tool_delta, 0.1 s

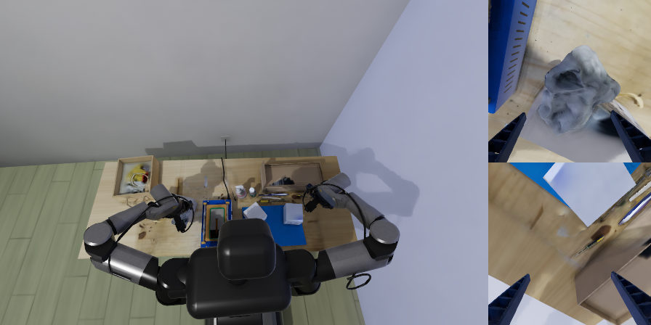R 380 1118 330, 4 100 7, -69 -3 72, 101. L -346 1153 267, 0 100 0, -90 0 -43, 100. Camera 1299, -1 90 44, 100 1 0

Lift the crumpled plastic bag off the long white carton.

R500500500500500500501 L501501517500500500497
